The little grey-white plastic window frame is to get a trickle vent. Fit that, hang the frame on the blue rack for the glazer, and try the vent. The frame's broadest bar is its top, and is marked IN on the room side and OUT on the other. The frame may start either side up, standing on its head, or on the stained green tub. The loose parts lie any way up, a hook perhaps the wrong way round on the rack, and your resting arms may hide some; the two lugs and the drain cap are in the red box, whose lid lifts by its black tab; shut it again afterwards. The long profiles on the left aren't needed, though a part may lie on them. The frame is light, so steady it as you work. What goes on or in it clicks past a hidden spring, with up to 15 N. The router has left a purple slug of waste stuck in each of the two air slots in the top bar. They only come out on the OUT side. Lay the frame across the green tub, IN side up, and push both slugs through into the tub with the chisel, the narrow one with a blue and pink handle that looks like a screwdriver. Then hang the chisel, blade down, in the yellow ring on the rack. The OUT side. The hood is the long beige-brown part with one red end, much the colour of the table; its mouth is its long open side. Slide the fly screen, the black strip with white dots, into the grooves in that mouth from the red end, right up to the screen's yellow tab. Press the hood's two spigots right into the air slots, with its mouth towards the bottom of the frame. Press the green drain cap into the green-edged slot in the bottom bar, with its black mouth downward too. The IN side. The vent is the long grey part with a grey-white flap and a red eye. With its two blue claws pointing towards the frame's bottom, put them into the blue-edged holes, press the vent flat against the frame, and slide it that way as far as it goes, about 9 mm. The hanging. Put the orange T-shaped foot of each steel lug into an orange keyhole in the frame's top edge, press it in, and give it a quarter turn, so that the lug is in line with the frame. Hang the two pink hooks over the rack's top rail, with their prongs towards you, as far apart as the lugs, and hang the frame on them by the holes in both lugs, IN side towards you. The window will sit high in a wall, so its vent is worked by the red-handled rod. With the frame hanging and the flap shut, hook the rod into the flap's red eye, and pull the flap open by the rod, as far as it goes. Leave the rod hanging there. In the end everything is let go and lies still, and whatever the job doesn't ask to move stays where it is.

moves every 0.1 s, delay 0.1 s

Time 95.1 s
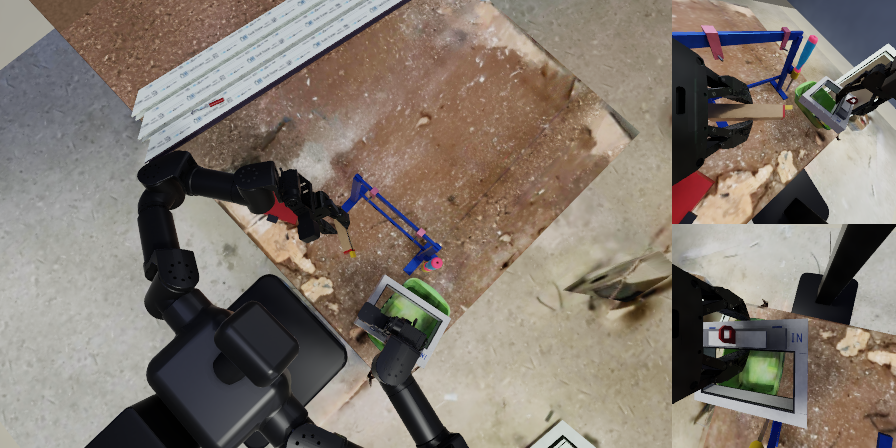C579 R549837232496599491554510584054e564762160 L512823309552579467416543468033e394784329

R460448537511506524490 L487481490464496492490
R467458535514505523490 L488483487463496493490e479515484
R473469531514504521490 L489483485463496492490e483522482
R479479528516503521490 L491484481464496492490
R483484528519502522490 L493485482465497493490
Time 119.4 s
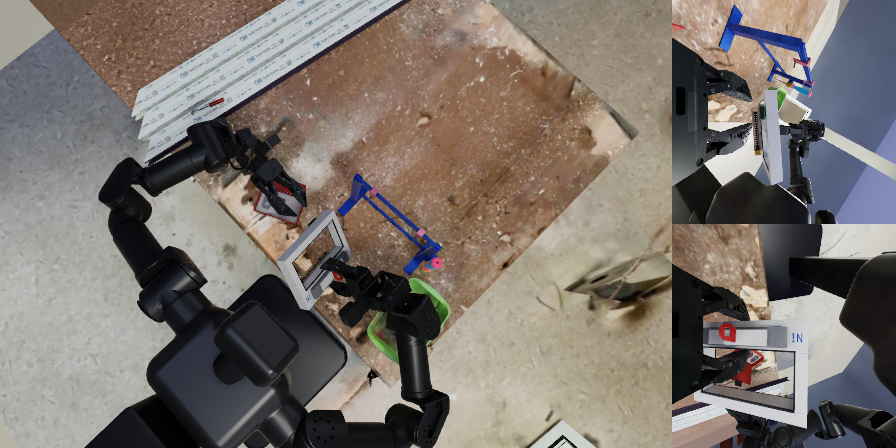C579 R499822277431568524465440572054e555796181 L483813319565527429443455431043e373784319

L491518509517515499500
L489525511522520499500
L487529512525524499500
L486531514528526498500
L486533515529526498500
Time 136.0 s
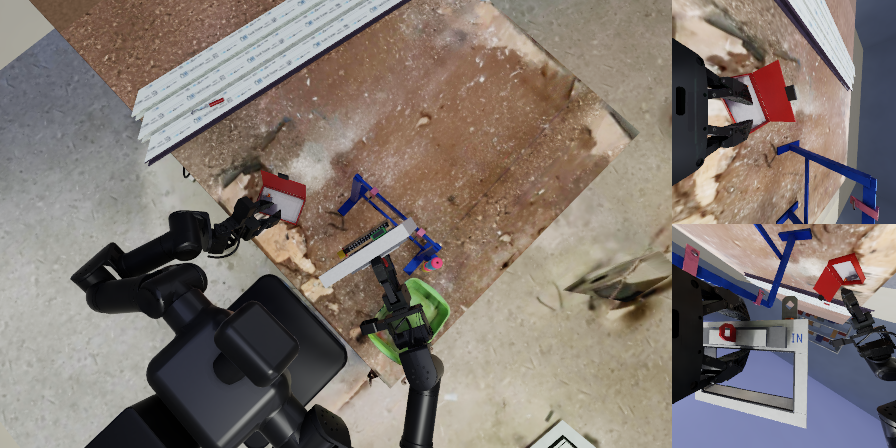C579 R533787294459485590471409471054e549795152 L458854334548569554577496436030e354802265

L480520521493474506500
L489514515495481504500
L496507509498490502500
L503502502
hold
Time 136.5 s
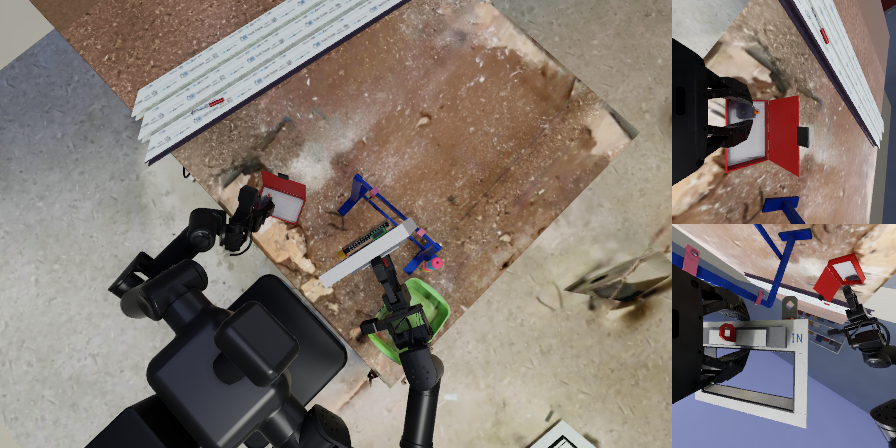C579 R533787294459485590471409471054e549795152 L449862342520578560595501467030e369818261

hold
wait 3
L502509506500498499487
L505518513500496498487
L505518512499497499490
L505514510
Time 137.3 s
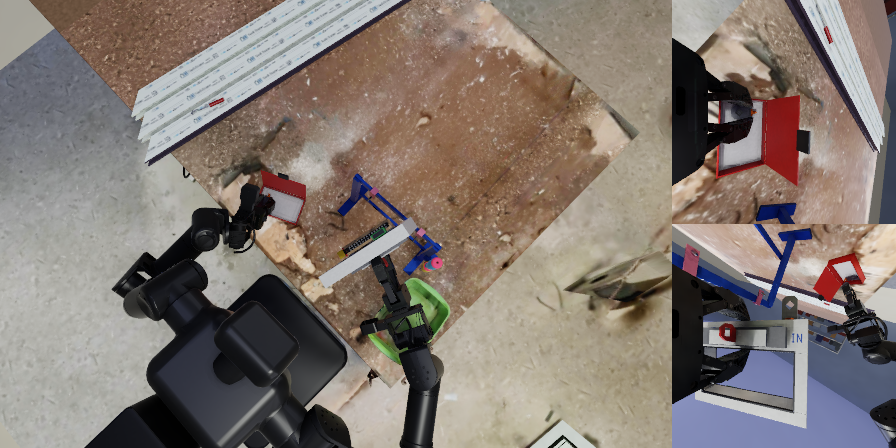C579 R533787294459485590471409471054e549795152 L450867345519578560596500471020e371819262

L504510509e499499508
L503507507e497498507
L501505503500500500482
L499505500500500500482
L499505498499501500486
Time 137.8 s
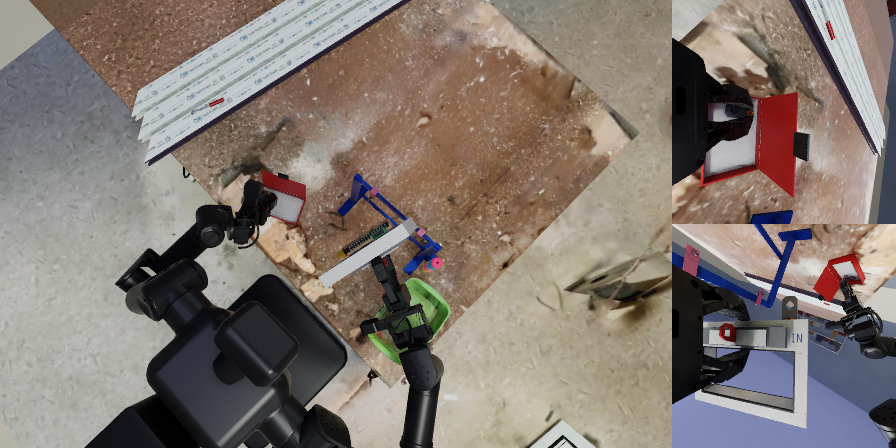C579 R533787294459485590471409471054e549795152 L451869349519577561596499472015e372820265

L498505497499500501486
L498504497499500501486
L505504494
L511504492
L516504491
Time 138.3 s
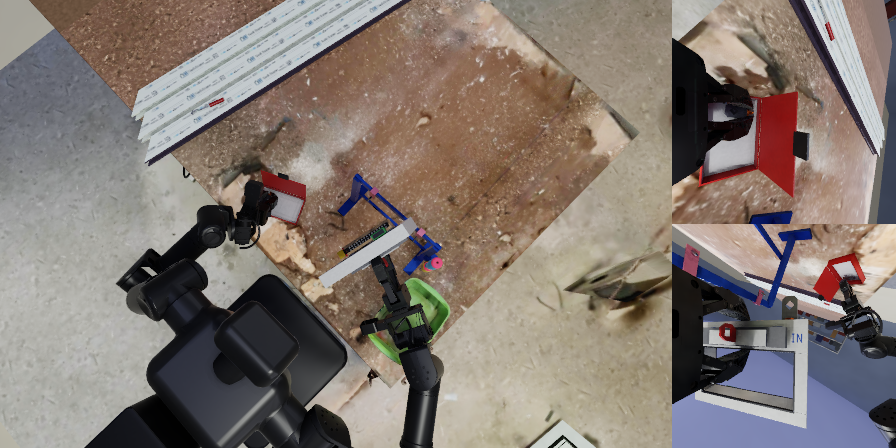C579 R533787294459485590471409471054e549795152 L452869349518577561596500473015e373820265

L516504491
L509504493499501500526
L504504496499501500526e498498503
L501504497499501500522e496498503
L498502499500501500509
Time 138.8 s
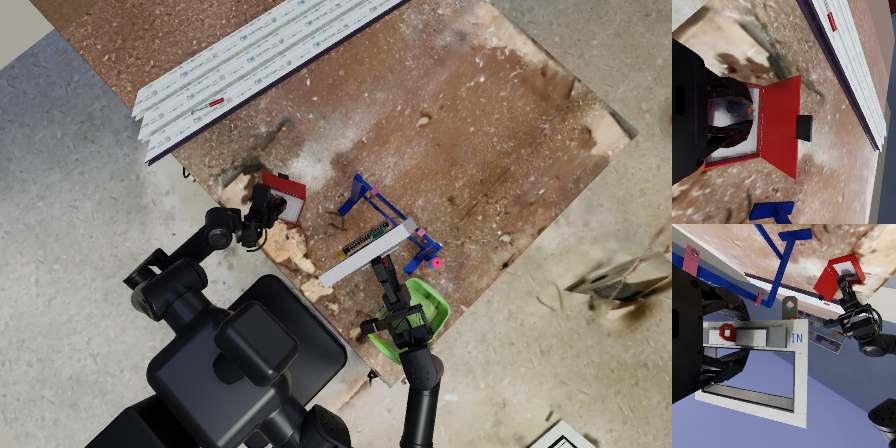C579 R533787294459485590471409471054e549795152 L457870347519577561596499472034e376822265

hold
hold
hold
hold
L498500493506500498500
L496501486511500497500
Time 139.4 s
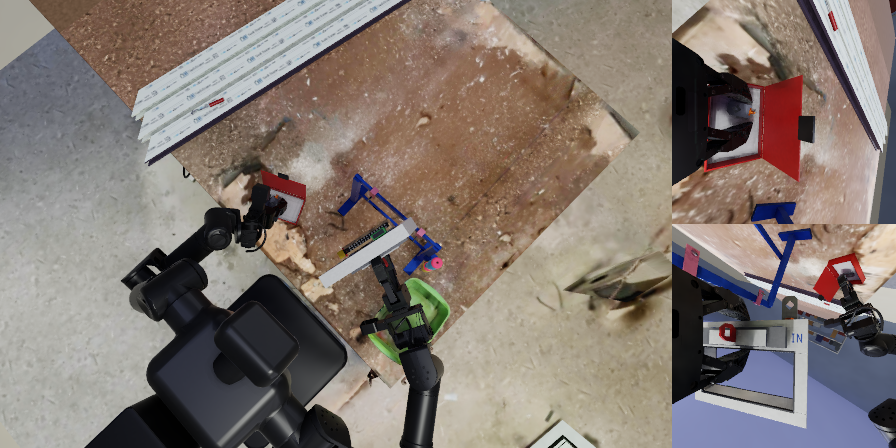C579 R533787294459485590471409471054e549795152 L457870347519576563596499472039e374821264

L496507476508501497500
L497507479506500498500
L498508486503500499500
L501509491e493495500
L499507497500500500461e495497504
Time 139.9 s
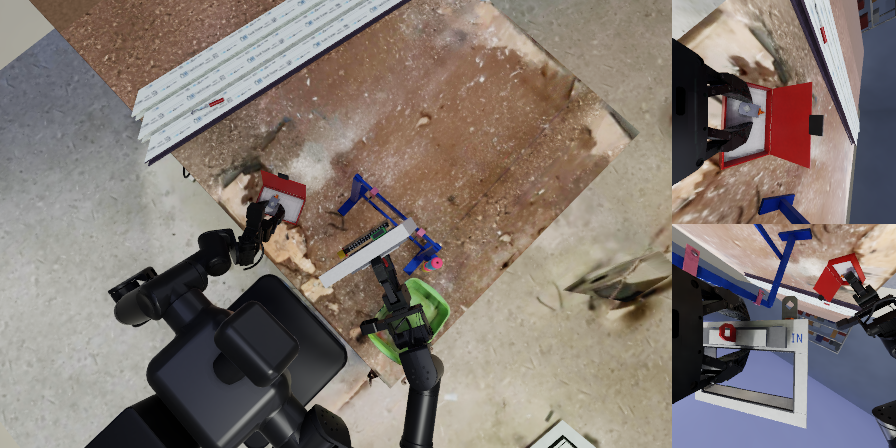C579 R533787294459485590471409471054e549795152 L455871341522565572596499472039e368816254

L499506497500500501461
L499506495499501501470
L499508494498501501488
L498508494498501501490
L498508494497501501490
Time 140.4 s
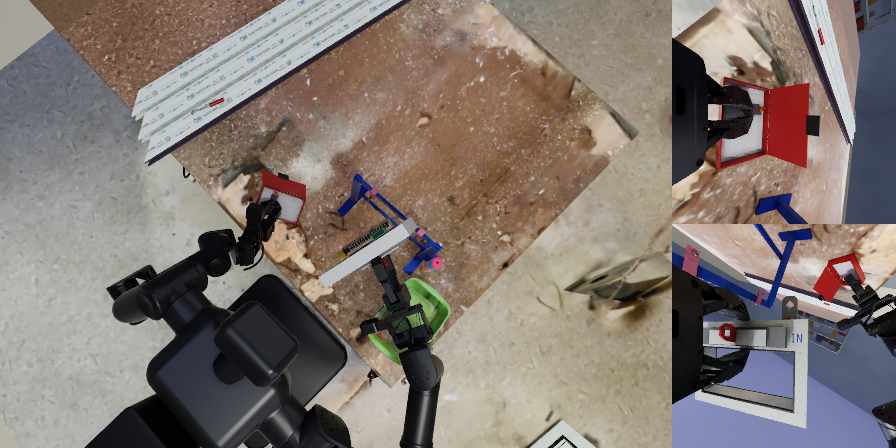C579 R533787294459485590471409471054e549795152 L456870342522563574596499472011e367815255

L498509494497500501490
L498508494
L498508494
L499508494
L499508494
L499508494
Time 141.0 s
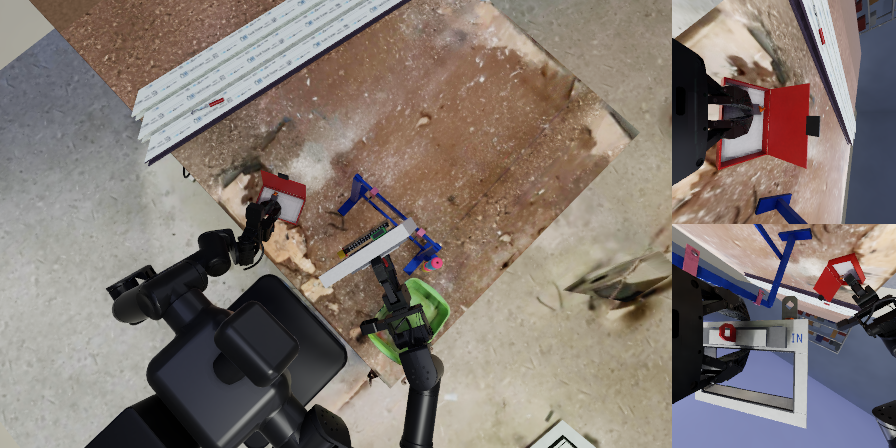C579 R533787294459485590471409471054e549795152 L456870342522564574596498472011e367815255

L499508494
L499508494
L499508494
L499507494498501501532
L499506494498501501532
L498506495498500501527
L498504497499500501511
L498496496
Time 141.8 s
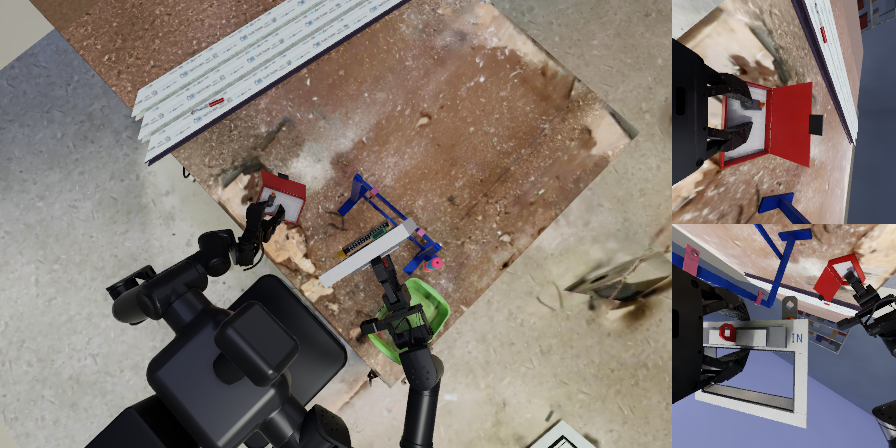C579 R533787294459485590471409471054e549795152 L456871341523565573596499471039e366815255

L497489495
L498483496
L499481498
L500488499
L500495501
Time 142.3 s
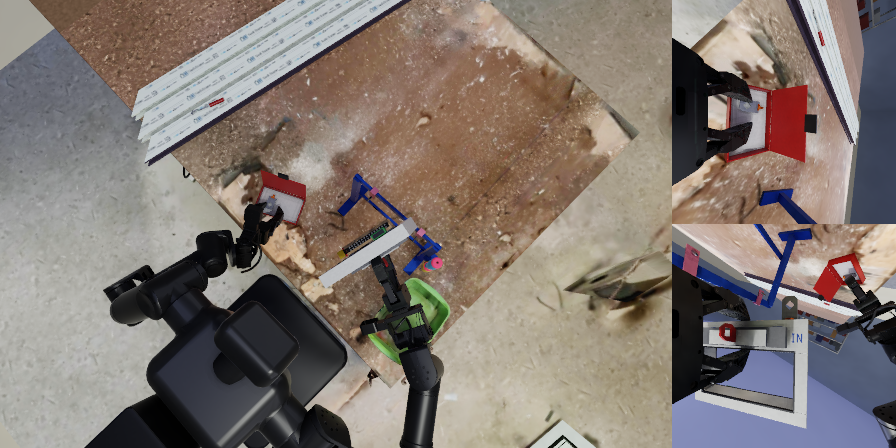C579 R533787294459485590471409471054e549795152 L455866338522566572596499471041e365814254

L500498502
L500498502
L500498502
L500498502
L500498501
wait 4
L496504502489505505500
L492508504478510509500
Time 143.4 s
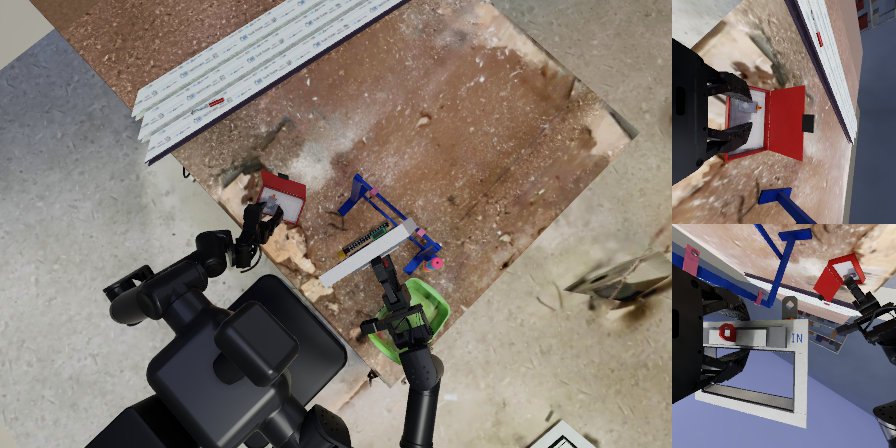C579 R533787294459485590471409471054e549795152 L455867337522570568595499470041e365814256

L492497518484508507500
L493497518488506506500
L496501512492504504500
L499502511497501502500
L501506506
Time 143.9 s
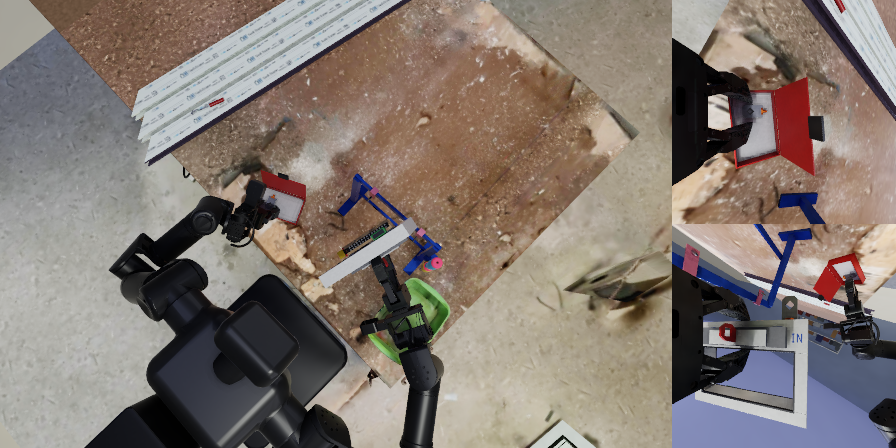C579 R533787294459485590471409471054e549795152 L451869340521587545591500458041e369816275

L502509504
L502509503
L503508503
L503505502500501499460
L501503501500500500460
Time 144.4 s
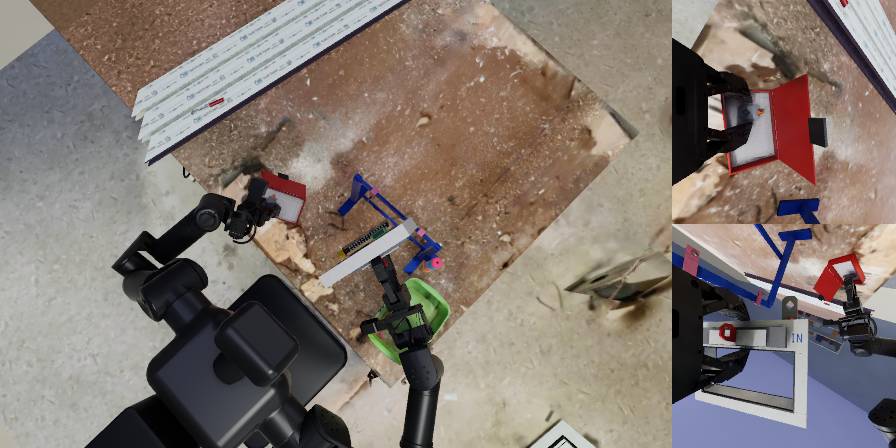C579 R533787294459485590471409471054e549795152 L452872342521587545591500458036e370817276

L499501499499500500469
L500501499499500500474
L500501500500500500474
L500501500500500500474
L500501499
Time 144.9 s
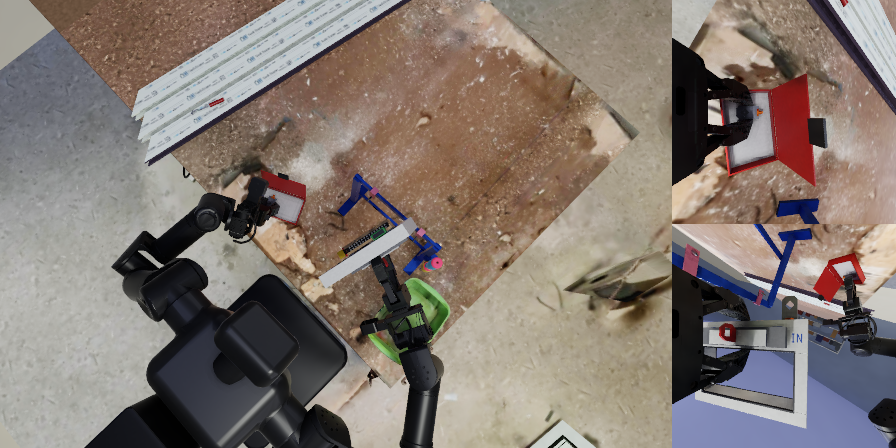C579 R533787294459485590471409471054e548795152 L452872342521587545591500458027e370816277

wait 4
R494496498495501507490 L500489499
R487492495490502515490 L500477499
R481490491486502520490 L503471502501500498490
R479492489484502523490 L506473502502501495490
R481493489483500524490 L509477498502501492490
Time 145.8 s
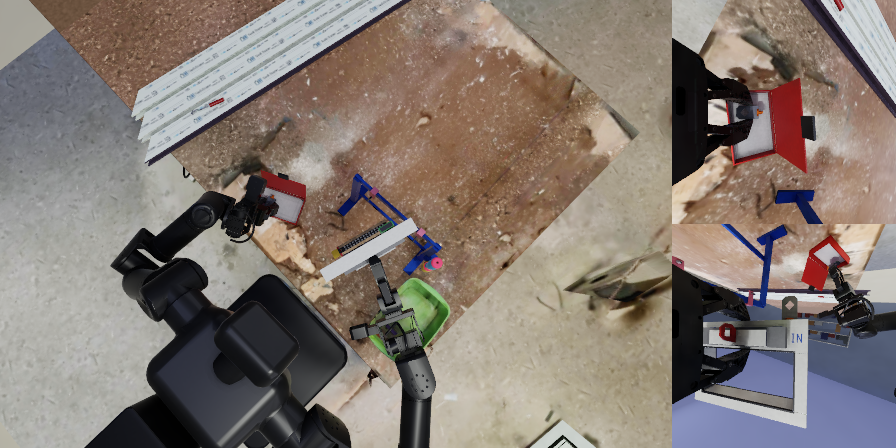C579 R529783292465490593494401487054e548793147 L453865341523587543591497458027e369816277

R483496490483497525490 L510481494501501489490e488495486
R488496492483493527490e500497497 L518476486501502480490e486496466
R489497492484490529490e500502502 L522470481502503474490
R494496494488488529490 L526465474501504468490
R496498494489486528490 L530461471500506464490
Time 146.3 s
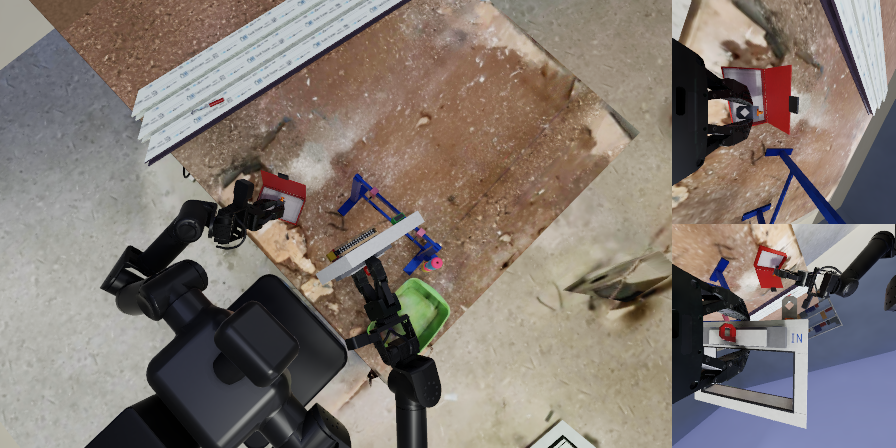C579 R522781288457500590544413520054e547790144 L464851334555572543581466452027e365814263

R497499494491484529490 L528464466498510465490e484477453
R494498493492482529490 L525468464496514468490e480475476
R494499493494482528490 L519478461493518474490
R494498492497483525490e490526521 L516482463492519476490
R495501490498482526490e486529522 L511484463491518479490
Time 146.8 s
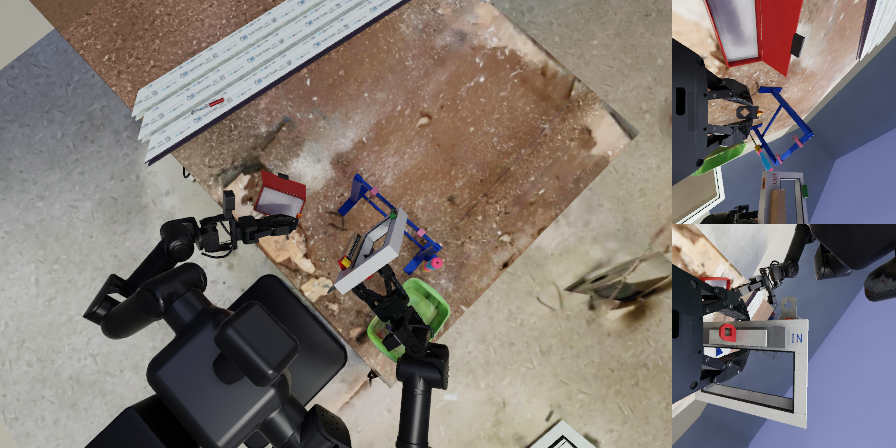C579 R520780284435485574570450551054e547798152 L479833316594527519533425442027e359807246

R497503489498481529490 L507486462491517481490e491494516
R501508490499483526490 L507478454488518479490e493496516
R503509490500485523490 L507476445484519479490
R507510491501489519490 L512474447479517480490
R509513491501492516490 L517472453476516482490
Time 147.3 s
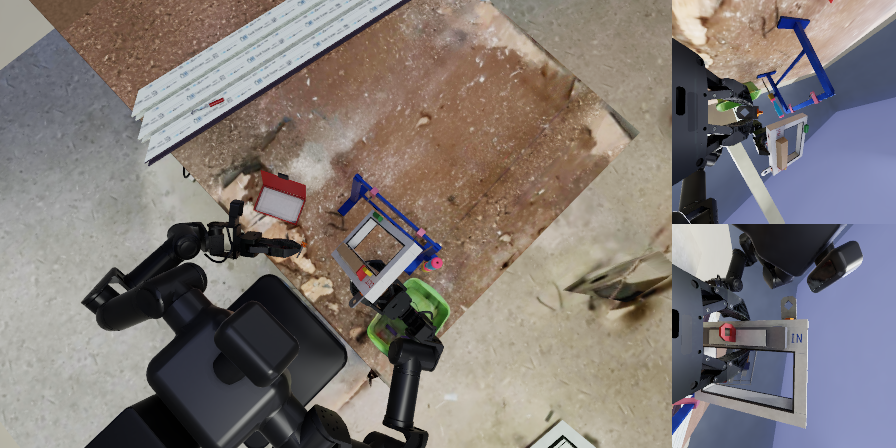C579 R521782278430454554567484573054e540809162 L484821291598487485482410460027e359807251

R510514491502493515490 L522472457472515483490
R510514492502493514490e484515512 L526472460468514484490
R505509496501496508490 L526475465468512485490
R501503498 L525479470471510487490
R499500498 L519485479479507491490e517512503
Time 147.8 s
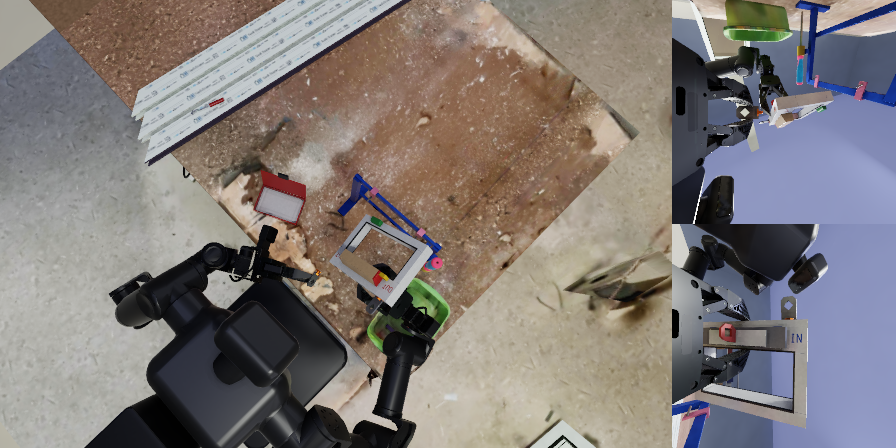C579 R525787275436439547561496579054e535815167 L495807271584449481452414517027e369817252

R498500498 L513491486487505495490e508506509
R498500498 L508495491493504497490
R498500498 L507495496495503497490
R498500498 L507496501496501498490
L507497504497501499490e502503513
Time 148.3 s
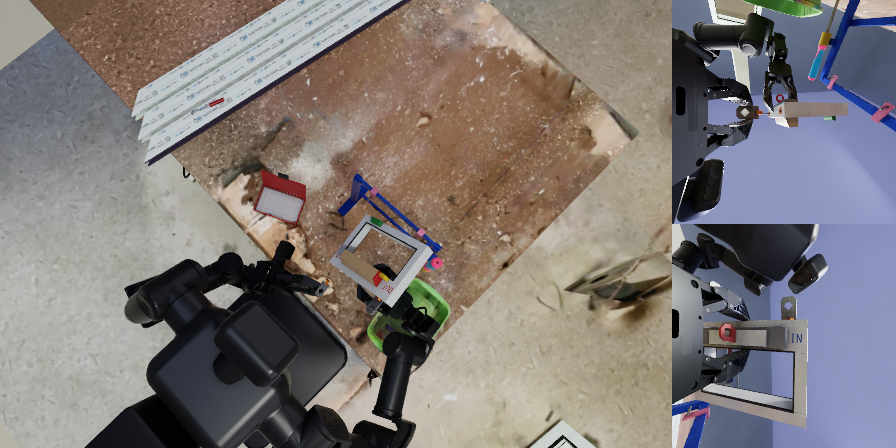C579 R525787275436439547561496579054e534815167 L500803266578439486447424537027e375821254

L509498508e503503520
L511499510
L508499507
L503499503
hold
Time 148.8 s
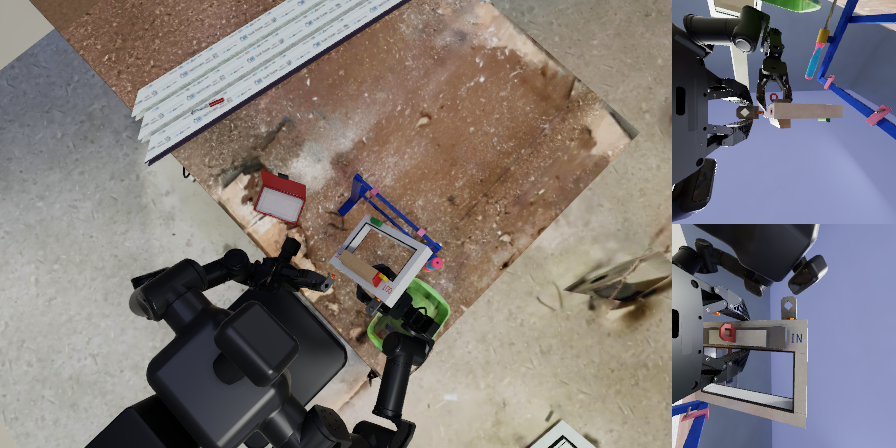C579 R525787275436439546561496579054e534815167 L504802269577438487447425539027e377822258

hold
L505503504498495502490
L510506508495490504490
L508503505495493503490
L504500503498497501490e497499505
L502498504e495499514
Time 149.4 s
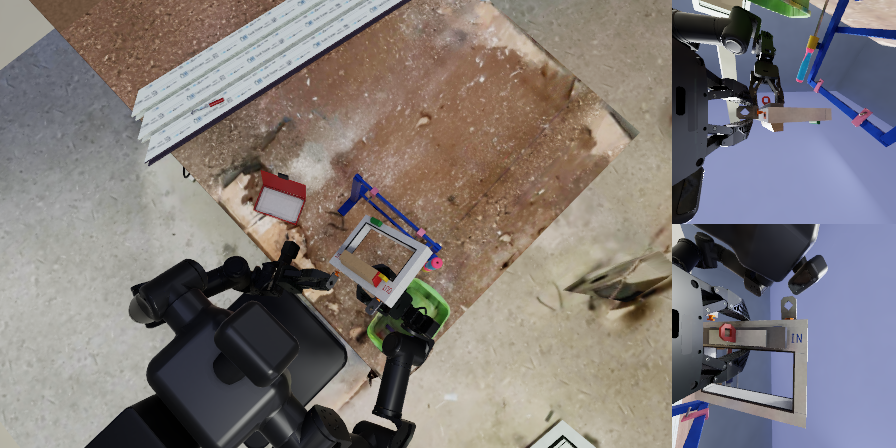C579 R525787275436439546561496579054e534815167 L507804272581441498446425538027e378822253

L501496502
L500495503
L499495504
L498495505
L498494505e495498510
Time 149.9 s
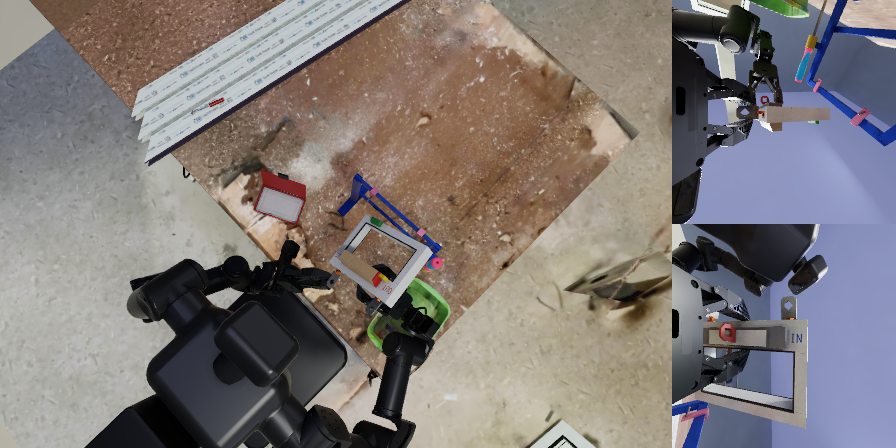C579 R525787275436438546561496579054e534815167 L507804272581441498447425538027e376822257

L499496504e497499511
L501498503500500499490
L502500502500501499490
L503501502501501499490
L502500503503502498490
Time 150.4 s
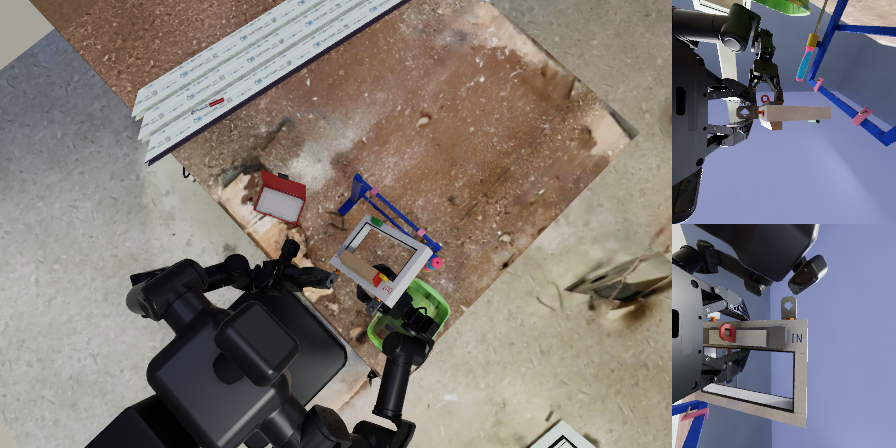C579 R525787275436438546561496579054e534815167 L507803272580441496447425539027e376822261

L502498504504504497490
L501499506505505497490
L501500508504504497490
L501500507502501498490
L501499506
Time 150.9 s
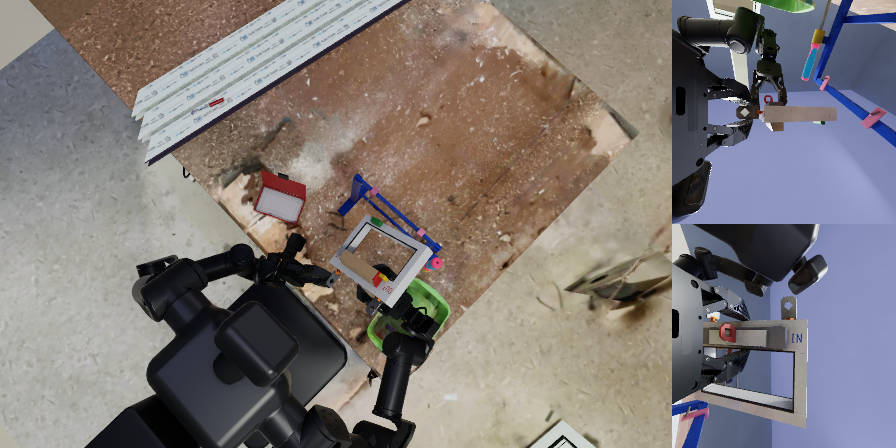C579 R525787275436438546561496579054e534815167 L507803273577438486447425539027e379823267

L501499506
L501499506
L501499506
L501499506
L501499506
L501499506
L498499502
L495500498
L493500495
L493499493
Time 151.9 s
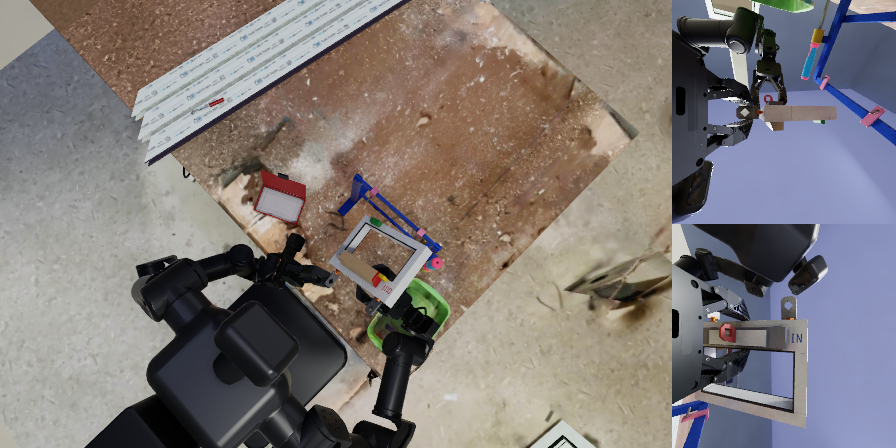C579 R525787275436439546561496579054e534815167 L506804272577438487446425538027e378823267

L495499496
L497499499
hold
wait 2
L500497503498495502490
L500495505495491505490
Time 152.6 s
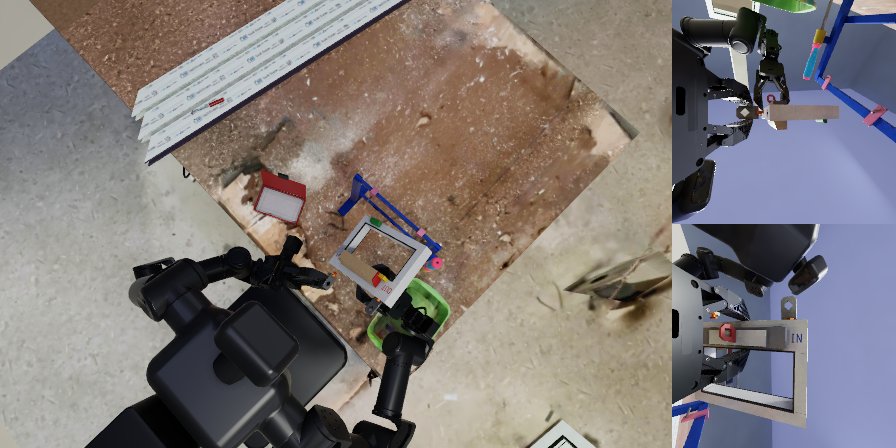C579 R525787275436439546561496579054e534815167 L505804271578438488446425538027e376822265

L500496504495493504490
L501497504497496502490
L503499504
L503500501
L503502500
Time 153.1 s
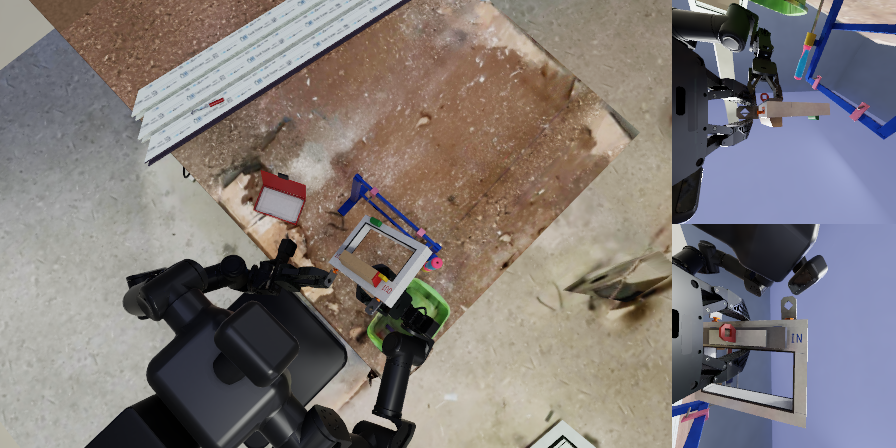C579 R525787275436439546561496579054e534815167 L505802273581442498446424537027e374820259

L503503500
L503503500
L503503499
L503501500
L502501500500501500490e501501508
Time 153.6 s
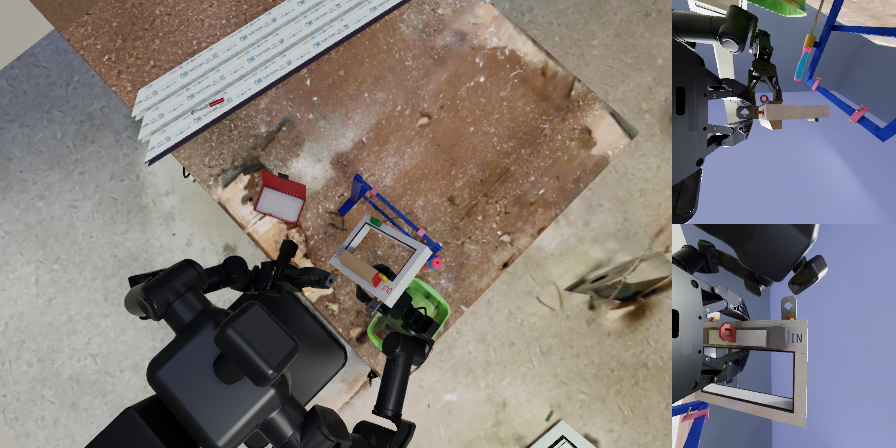C579 R525787275436439546561496579054e534815167 L506803273581441498446424537027e375821259

L501500501e499500509
L500499502
L499498503501501500490
L499497503502501499490
L501498501503503498490
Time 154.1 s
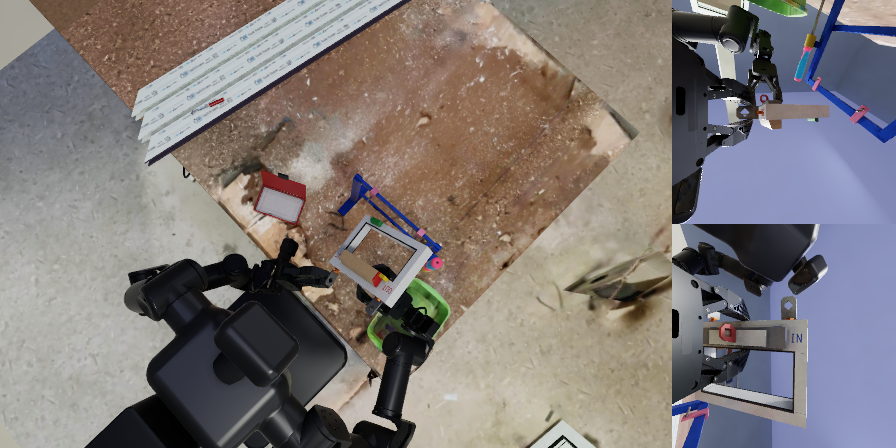C579 R525787275436438546561496579054e534815167 L506803273581442497447424537027e374821262

L503499500504505497490
L503500502504505497490
L502501504504505497490
L501501503502503498490
L501501502
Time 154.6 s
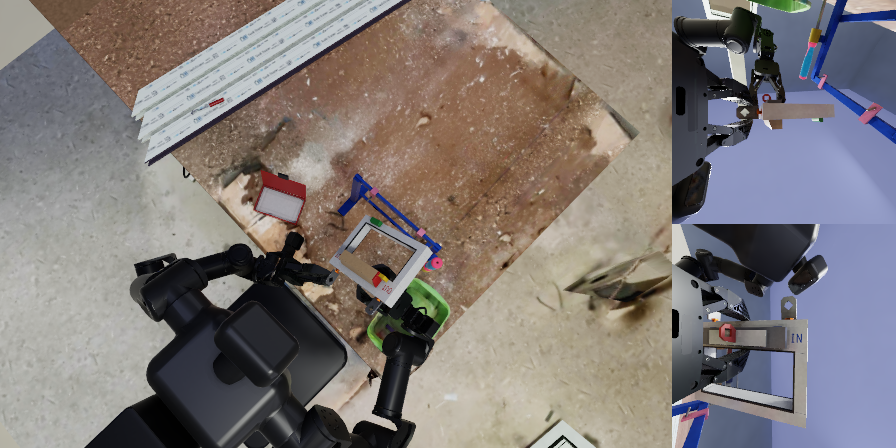C579 R525787275436439546561496579054e534815167 L507803274578438487446424537027e378822269

hold
hold
hold
L503500504
L506500508
L505500506
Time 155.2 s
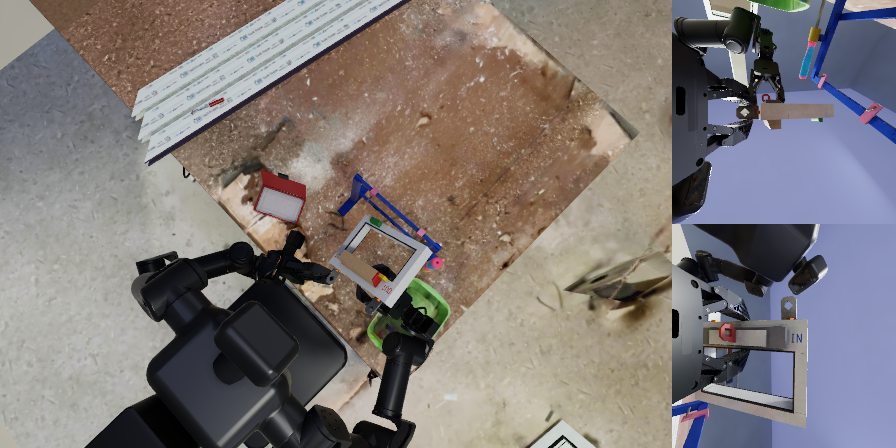C579 R525787275436439546561496579054e534815167 L507803275577438486446424537027e379823270

L503500504
L502500503
L502500503
L502500503
L502500503
L502500503
L502500503
R498500500499500499490 L502500503501499502490
R498499500498500497490 L502500503502499503490
R495497501497499495490 L500500503504499505490
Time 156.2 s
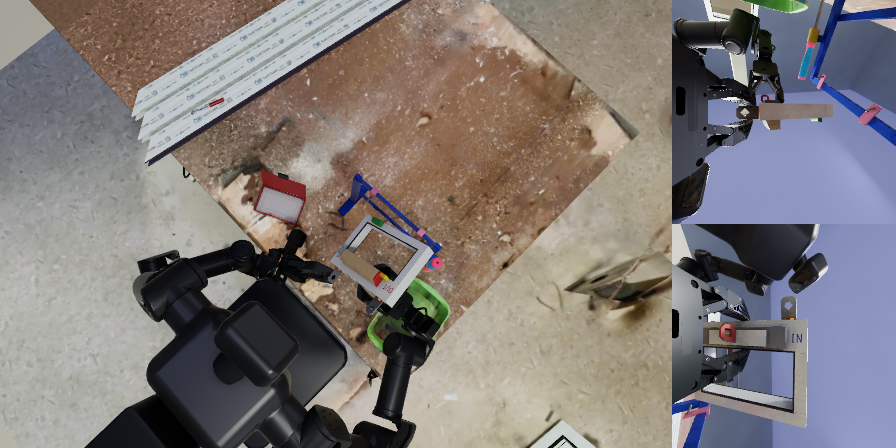C579 R526787275436439548562496578054e535814166 L508803275578439485447423537027e379823271

R494495502495499493490 L500499503505499506490
R492493503493499490490 L499499503507498508490
R491493503492500488490 L500499503509498511490
R490492504491500487490 L499498503510499512490
R489492505490499486490 L499498503511499513490
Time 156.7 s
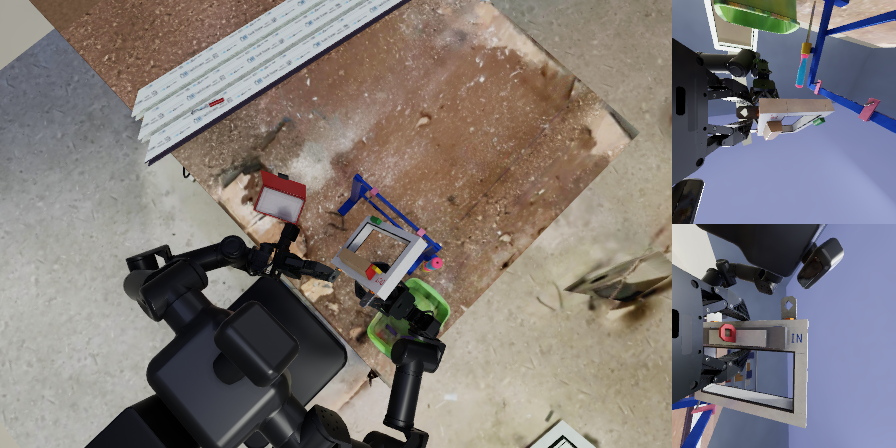C579 R523785277429456555562497578054e542807161 L508804275587454480460412526027e372818273

R487492505489499485490 L499498502511498514490
R487491505489499484490 L499497502511498514490
R486492505490499484490 L499497502511499513490
R487493506491499485490e514479499 L499496503512499512490
R488494505491499487490e512482502 L499497503511499512490
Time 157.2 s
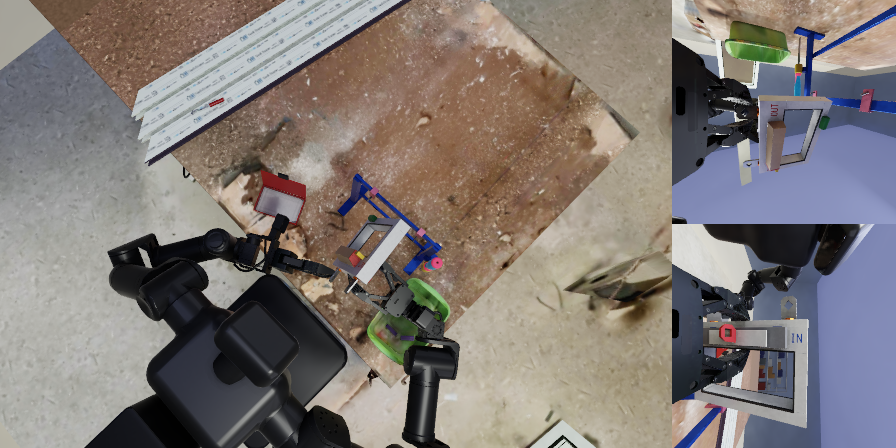C579 R518783281421488561561497579054e551794157 L508804275595483474484401507027e364811278

R489494505492500488490 L500496503509498511490
R491495504494500489490 L500496503508498509490
R492495503495499491490 L500496503506499507490
R494497502496499494490 L500498504504499504490
R496497502498500496490 L501498504503499502490
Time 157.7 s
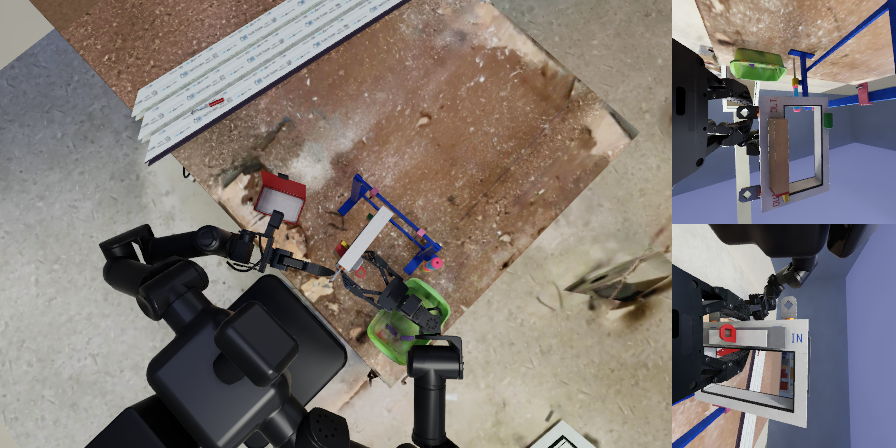C579 R514782284421510561561497579054e556787159 L508804275596503474501400493027e361807283

R498498501 L501499504
R499498500 L501499504
L501500504
L501500504
L501500503
L501500503
L501500503
L500500503
R498500499499499499490 L500500503501499501490
R497500500 L500500503502499503490
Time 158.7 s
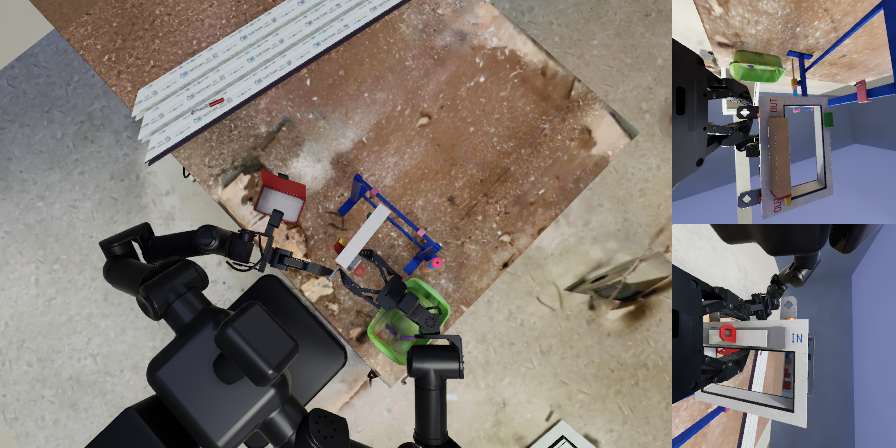C579 R513782284422514561561497579054e557786160 L508803275596505474503400491027e361806284

R497500501498499498490 L501500503502499503490
R497500501498500497490 L501500503503499502490
R497498500 L501499503
R498499499 L501499502
L501499503
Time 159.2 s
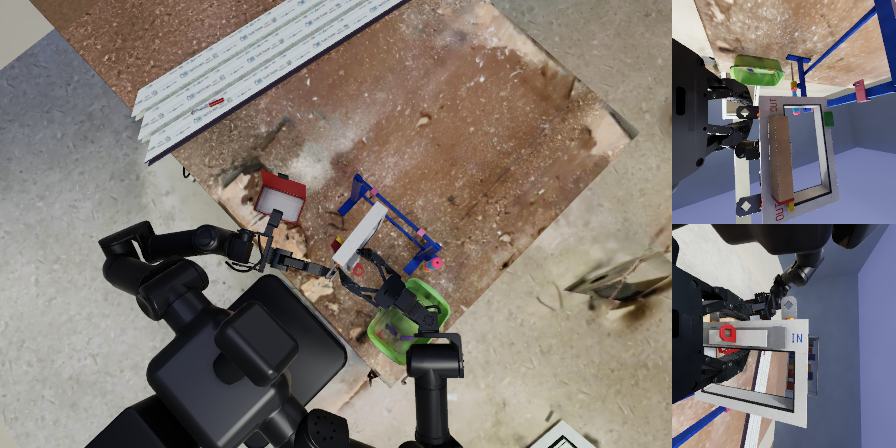C579 R512782285423518561561496579054e558785161 L508803275596510474507401488027e361806285

L500499503
L500500503
L501500502
L501500502
L500500503
L500500501497500496490
L500500500494500492490
L501501501495500495517
L500501501498500499517
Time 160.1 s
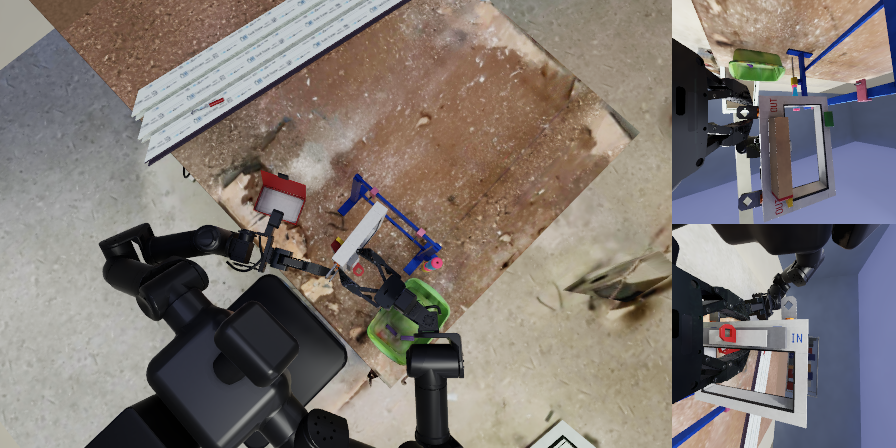C579 R512782285423518561561496579054e558785161 L508803275596503474500400492028e361807283

L500500501500500500515
R502500502 L500500498500500500507
R502500502 L500500497
R502500502 L499500496
L499500497
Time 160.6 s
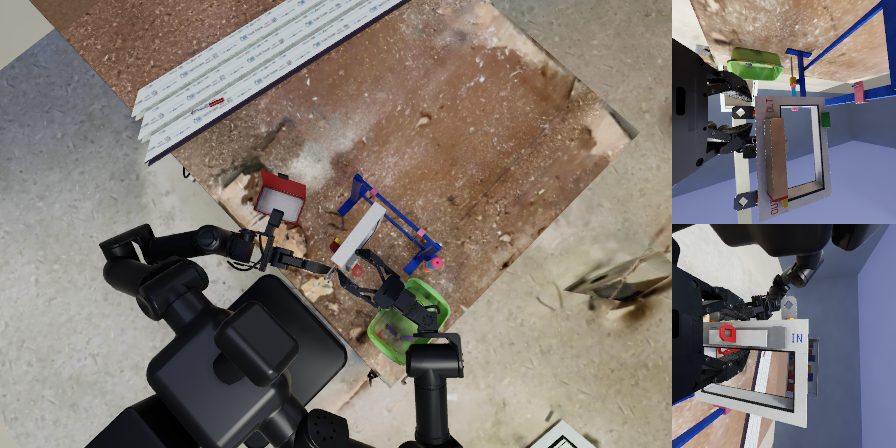C579 R512782284422518560561497580054e558785161 L508803276597502475500400493043e361807283

hold
L486499503
L473499507
L472503509501501501460
L477504509502501501460
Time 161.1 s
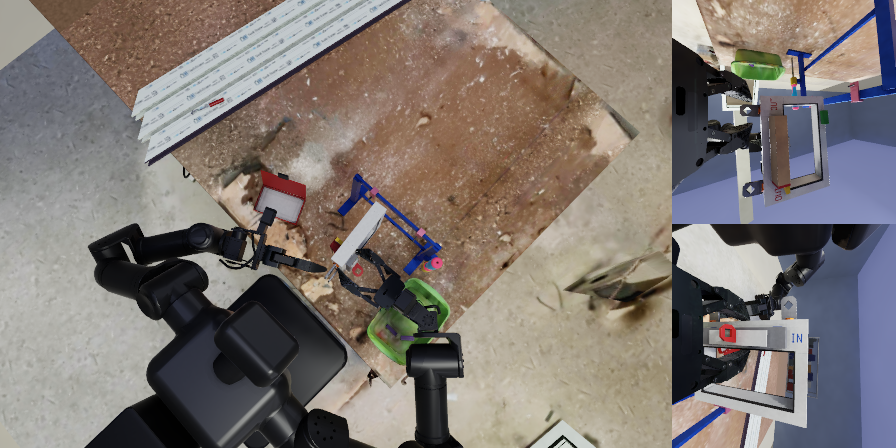C579 R512782285422518560561497579054e558785161 L502802277596501474499400493038e356801282

L481504513505502501466
L483506517507504501486
L477508530513508501500
L470510541519511501500
R495496499492499506490 L468515557527507500500
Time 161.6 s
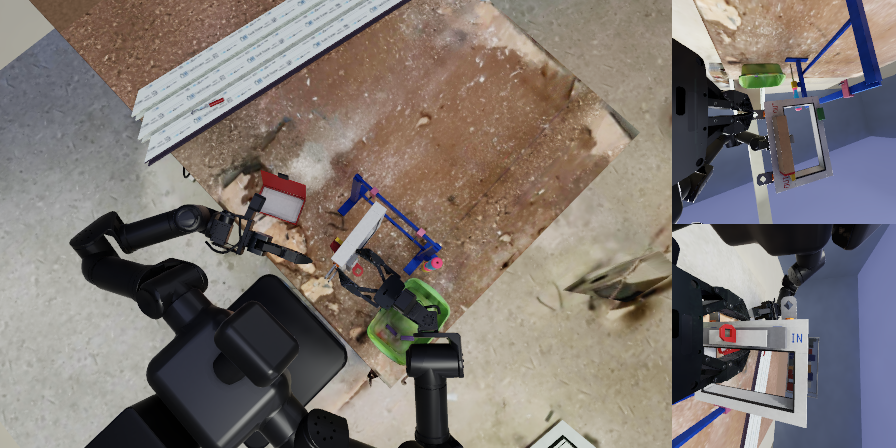C579 R512782285422518560561497579054e558785162 L490805285593506464498402478000e352792286

R491493498484499513490 L468518565531504498500
R486490499479499517490 L473518570531499495500
R483491501476498519490 L478517572532496493500
R482491502475499521490 L480516569530494492500
R484490502475500521490 L482515569529494491500
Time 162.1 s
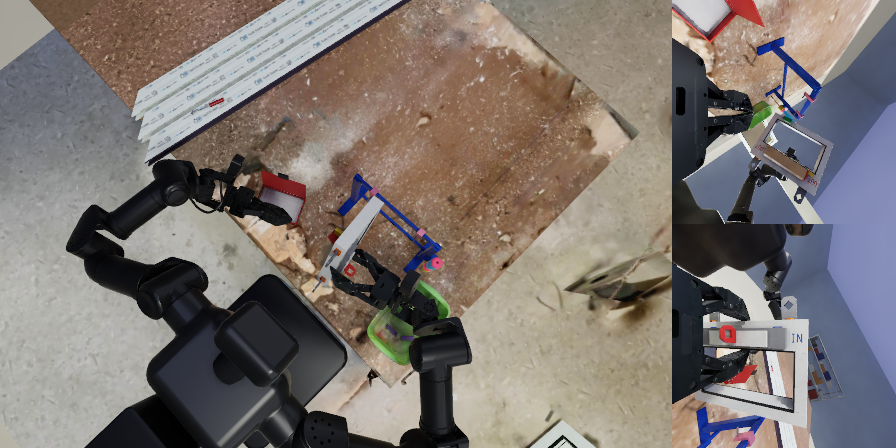C579 R505780284417515554554542573054e560783169 L475816317593521469492430429000e352792289

R489490501476502520490 L482515568528495493500
R493488501477505519490e500503511 L483515568526496495500
R498493501475510521490e498503495 L485514566524498498500
R500496502474513523490 L486516563522499500500
R505507504478516520490 L490515551518500503500
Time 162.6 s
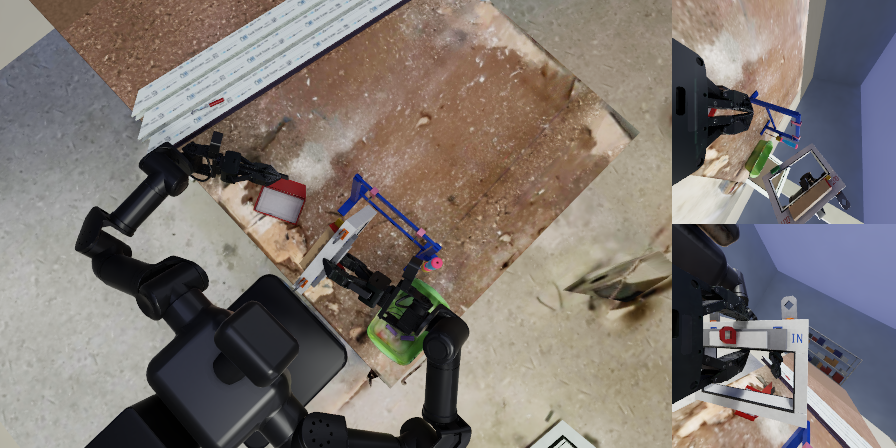C579 R501775286419508558535586537054e561784173 L466824352596524485492474404000e356795291

R505513504483517518490 L492517541513500507500
R504520504489516514490 L495519532511500510500
R502524504493514510490 L496523529510499513500
R504532509495520509490 L498527523508498512500
R508539514496526509490 L499528519507498510500e508500510
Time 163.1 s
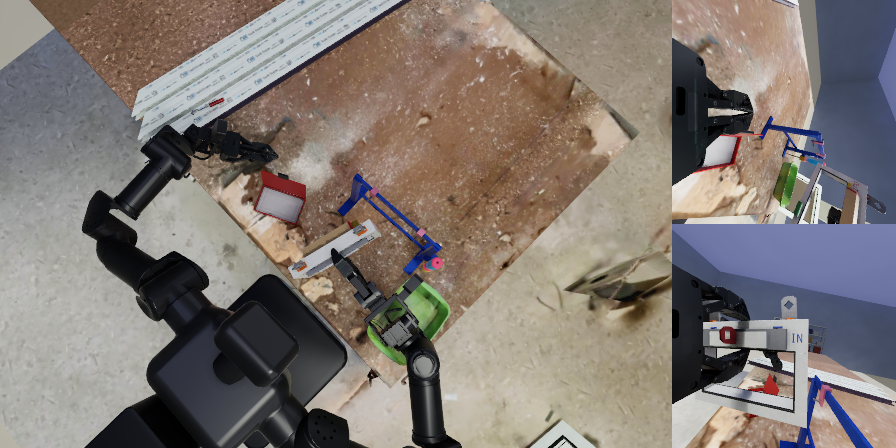C579 R506782292441505581518598508054e556786158 L462835370590542494495495400000e360793301

R511545512498528507490 L499532510504499506500e509508505
R513546511499530504490e463543486 L501531506502500502500
R520548513500533503490e451559498 L500528502
R522548514501535503490 L500520502
R529546513501535506490 L500511501
